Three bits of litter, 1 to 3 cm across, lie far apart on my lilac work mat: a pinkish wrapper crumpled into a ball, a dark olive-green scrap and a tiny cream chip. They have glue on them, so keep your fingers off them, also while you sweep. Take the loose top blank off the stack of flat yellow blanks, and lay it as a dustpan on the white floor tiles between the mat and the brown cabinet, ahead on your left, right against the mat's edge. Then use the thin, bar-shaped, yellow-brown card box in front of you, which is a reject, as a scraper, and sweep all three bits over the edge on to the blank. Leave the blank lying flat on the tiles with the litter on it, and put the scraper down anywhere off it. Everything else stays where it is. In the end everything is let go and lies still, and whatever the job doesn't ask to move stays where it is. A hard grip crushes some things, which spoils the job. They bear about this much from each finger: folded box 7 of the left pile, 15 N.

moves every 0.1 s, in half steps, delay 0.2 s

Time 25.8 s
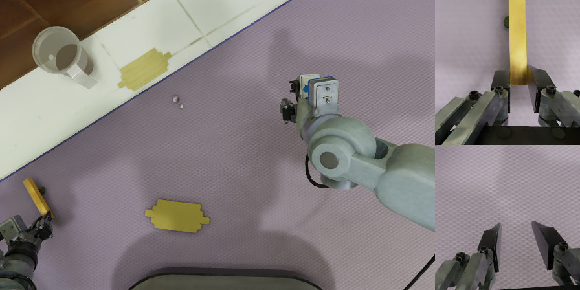C586 R539685291494589544599501512035e614578218 L373706213475588540584499555016e372566136

L469500478e503492489
L488500491e506500490
hold
hold
hold
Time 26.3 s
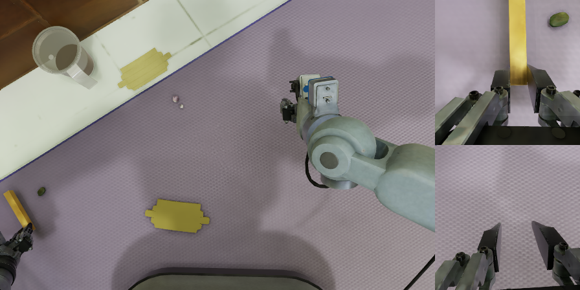C586 R539685291494589544599501512035e614578218 L365706208474588540583500555016e372562135

L506518503
L509536508
L522542515
L532536523
L547520533
L556506537
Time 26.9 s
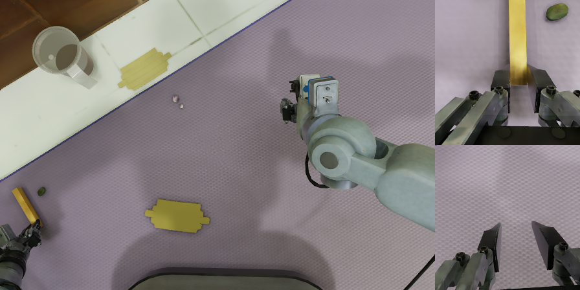C586 R539685291494589544599501512035e614578218 L369713211473588540583500555016e375570135

L574500549
L587500556
L593500562
L593500562e538562506
L594498564e544566509
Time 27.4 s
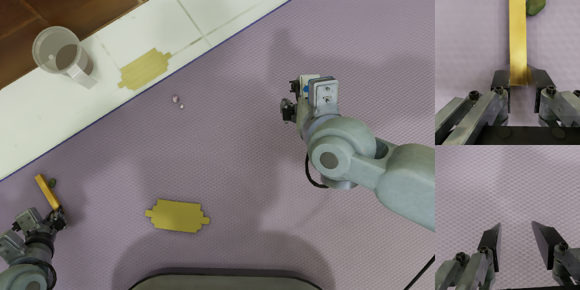C586 R539685291494589544599501512035e614578218 L385713221473588539583501556016e381581136

L595498561
L593498562
L593500562
L591500563
L590500561
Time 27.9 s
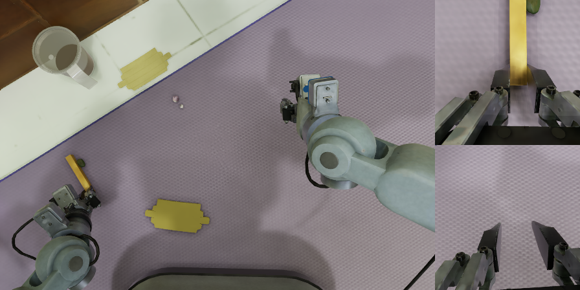C586 R539685291494589544599501512035e614578218 L407713236473588539583501556016e391596141

L589500559
L589500559
L589500559
L588500560e571550540
L588500558e575546542
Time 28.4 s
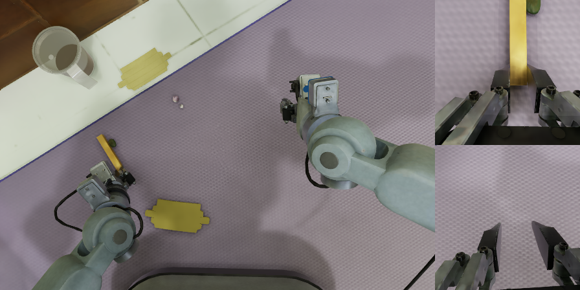C586 R539685291494589544599501512035e614578218 L429713250473588539583500556016e405610150

L587502556
L584502558
L587502559
L586500557
L585500555
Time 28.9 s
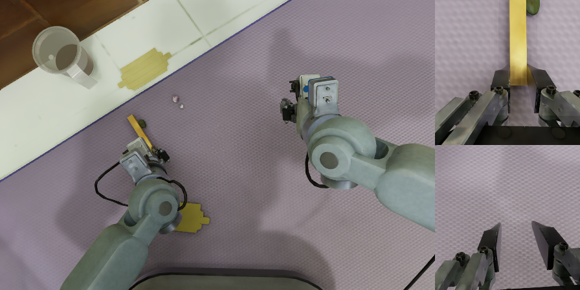C586 R539685291494589544599501512035e614578218 L450713264474588540583500556016e422620162

L567502545
L550502536e524504553
L517484513e490498531
L496462500
L486456492503516501500
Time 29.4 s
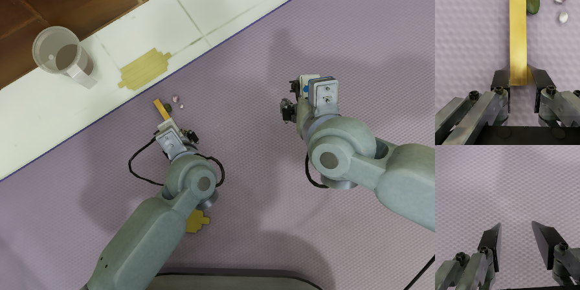C586 R539685291494589544599501512035e614578218 L465712274474588539583500556016e430622172

L491462489502530499500
L493480488500542500500
L501492490500548500500
L500498488500550500500
L500500488500552500500
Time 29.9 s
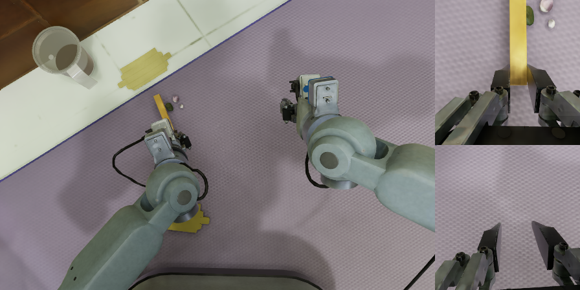C586 R539685291494589544599501512035e614578218 L462705272485588545595500531016e416618171

L499500491500552500500
L499498494501552502500e417446536
L498498492501550502500e421442543
L498500492501552502500
L498500489500552500500
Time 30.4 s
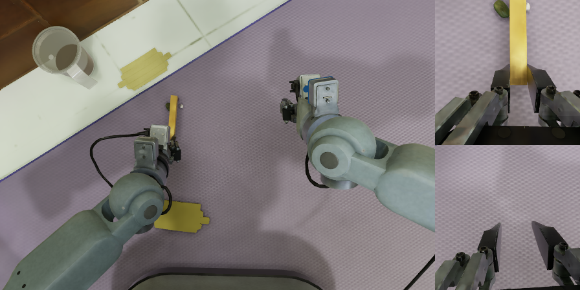C586 R539685291494589544599501512035e614578218 L462706269507588548599499486016e396607176

L494502490499550503500
L492504491499550503500
L495504491498550501500e463446551
L490504494501544502500e471450549
L489502497502540503500
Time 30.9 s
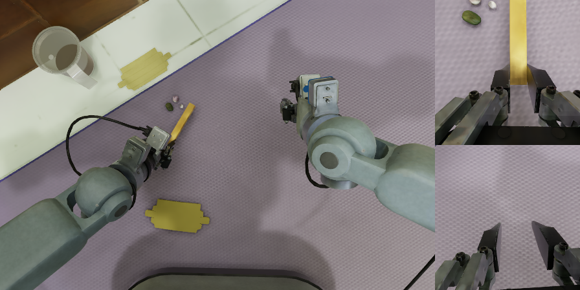C586 R539685291494589544599501512035e614578218 L463706266528588539582499443016e384595185

L493504492499530503500
L492502498498522501500
L495502499500512500500
L494502501
L498504497
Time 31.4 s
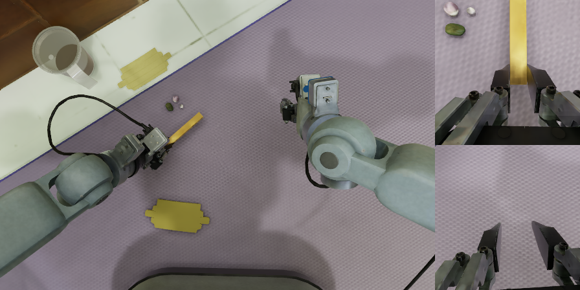C586 R539685291494589544599501512035e614578218 L462705266536588532566500425016e381588192

L498502497
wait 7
L496518505
L492536509
L477542520
L466536533
L450520554
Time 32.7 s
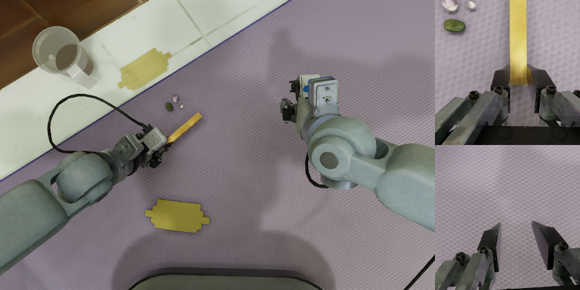C586 R539685291494589544599501512035e614578218 L460711267537587531565499424016e382589194

L444508562
L439502570
L441500571
L442500568
L440500569
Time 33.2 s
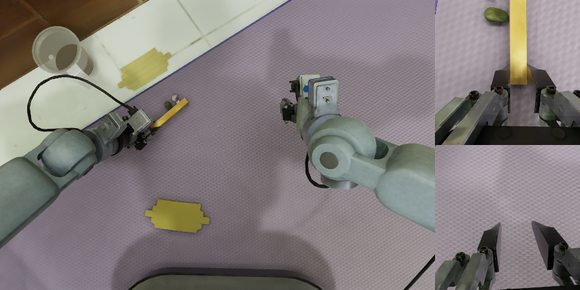C586 R539685291494589544599501512035e614578218 L448713280537588531565499424016e384589199

L445502561
L449500557501500502500
L454502549
L454500549
L459500544
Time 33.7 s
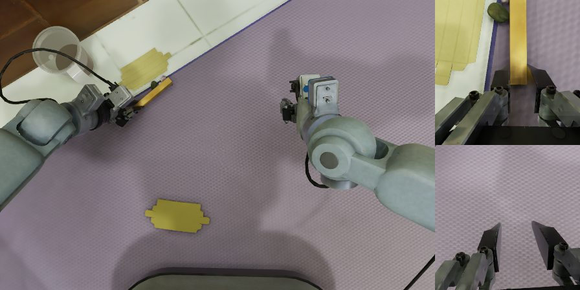C586 R539685291494589544599501512035e614578218 L437713294537587531565500424016e388589206

L462500542
L475502526
L487502510
L512498484
L528492468
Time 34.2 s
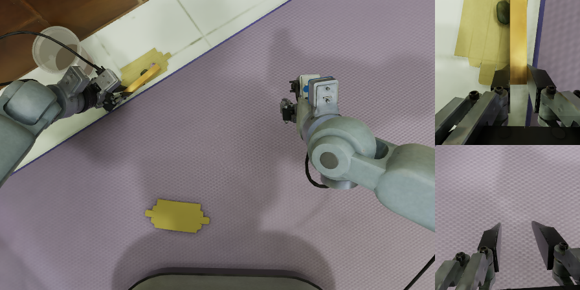C586 R539685291494589544599501512035e614578218 L430713302536588532565500424016e390589210

L546494451
L556494445
L556498445
L552502450e492512466
L536504463e498514473
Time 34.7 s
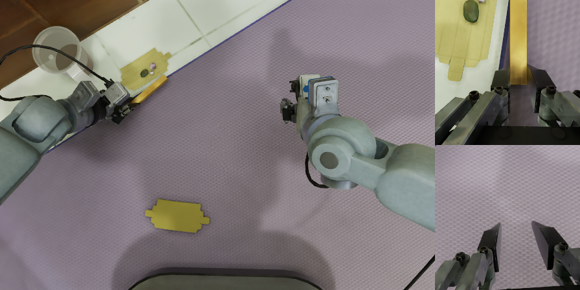C586 R539685291494589544599501512035e614578218 L438713291536588532565501424016e386588205

L526506473
L510502490
L504502495
hold
hold
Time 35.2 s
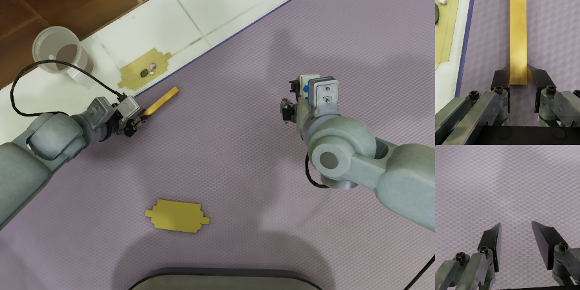C586 R539685291494589544599501512035e614578218 L444714285537588532565500424016e385590200

hold
L500500500498500501522
L500500500498500501522
L501498502500500500517
L501496502502500499506
L501478502
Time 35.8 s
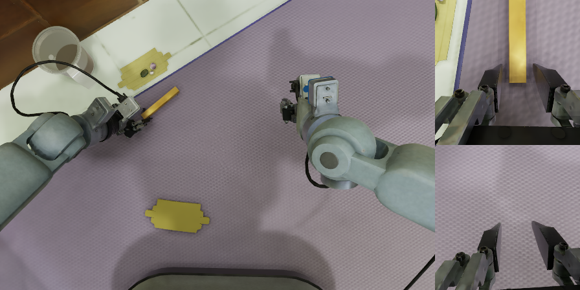C586 R539685291494589544599501512035e614578218 L444714285536588531565500424037e385589200

L500460500
L501432495
L504414486
L506410474
L510414462
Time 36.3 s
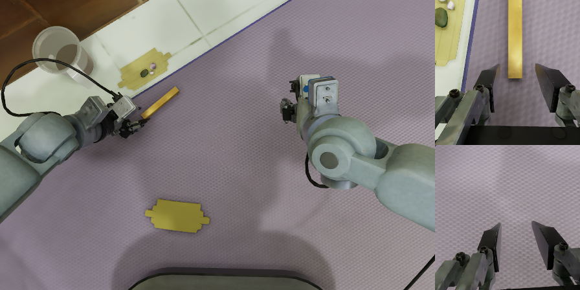C586 R539685291494589544599501512035e614578218 L442703283536588531566500425038e380584197

L510436462
L511452471
L507474484
L504490495
hold
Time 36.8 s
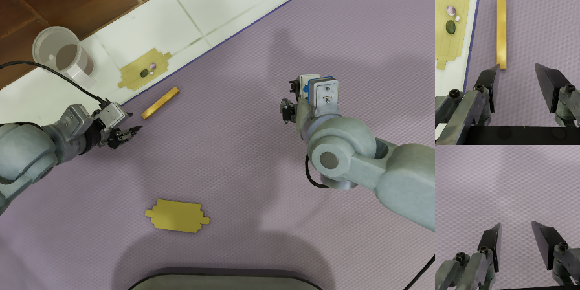C586 R539685291494589544599501512035e614578218 L443689276536588532565500424038e372575191

hold
hold
hold
hold
hold
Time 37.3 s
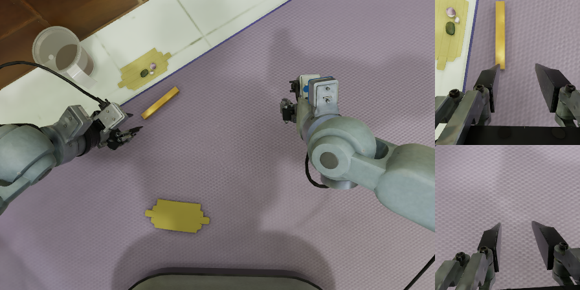C586 R539685291494589544599501512035e614578218 L443689276536588532565500424038e372575191

hold
hold
hold
hold
hold
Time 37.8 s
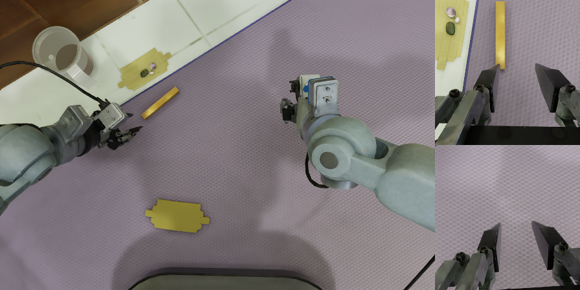C586 R539685291494589544599501512035e614578218 L444688276536588532565500424038e372575191

hold
hold
hold
hold
hold
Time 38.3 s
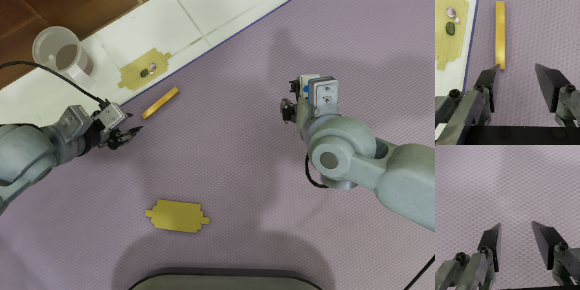C586 R539685291494589544599501512035e614578218 L444688276536588532565500424038e372575191

done
